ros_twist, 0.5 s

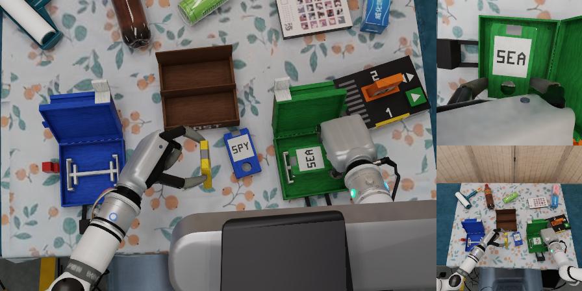R 363 -233 79, -17 14 -98, 98 15 -15, 54, tips -9 66 129, -8 140 137, -14 92 79, -32 91 75, -51 96 71. L 356 11 192, -7 -96 -28, 99 -4 -13, 54, tips -4 61 136, -3 135 144, 8 87 85, 26 89 81, 44 95 78. Camera 203 -7 1102, 19 -1 -98, -8 -100 0

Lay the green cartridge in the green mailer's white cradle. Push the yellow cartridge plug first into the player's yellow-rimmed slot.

right_twist: {linear: {x: -0.011, y: 0.003, z: -0.058}, angular: {x: 0.03, y: -0.01, z: 0.02}}
right_gripper: {position: 0.009}
right_thumb: {thumb_x: 0.000, thumb_y: 0.000, thumb_z: 0.000}
right_index: {index_x: 0.000, index_y: 0.000, index_z: 0.000}
right_middle: {middle_x: 0.000, middle_y: 0.000, middle_z: 0.000}
right_ring: {ring_x: 0.000, ring_y: 0.000, ring_z: 0.000}
right_little: {little_x: 0.000, little_y: 0.000, little_z: 0.000}
left_twist: {linear: {x: 0.004, y: -0.088, z: 0.006}, angular: {x: -0.26, y: 0.04, z: 0.03}}
left_gripper: {position: 0.008}
left_thumb: {thumb_x: 0.000, thumb_y: 0.000, thumb_z: 0.000}
left_index: {index_x: 0.000, index_y: 0.000, index_z: 0.000}
left_middle: {middle_x: 0.000, middle_y: 0.000, middle_z: 0.000}
left_ring: {ring_x: 0.000, ring_y: 0.000, ring_z: 0.000}
left_little: {little_x: 0.000, little_y: 0.000, little_z: 0.000}
